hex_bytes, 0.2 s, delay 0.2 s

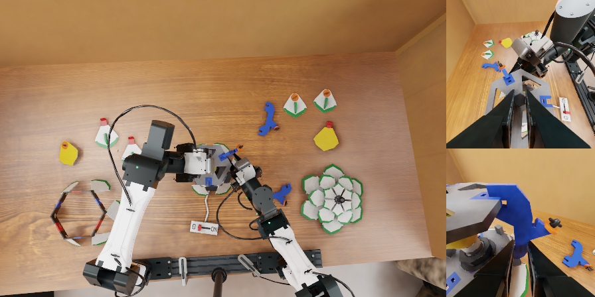R 40 953 87, -51 27 82, 85 0 52, 19. L -31 863 62, 78 63 0, 0 1 -100, 16. Camera 1115, 1 99 12, 100 -1 0

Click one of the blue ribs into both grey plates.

8168C47F87F0809802FFF80680A8067F68007F9FFF
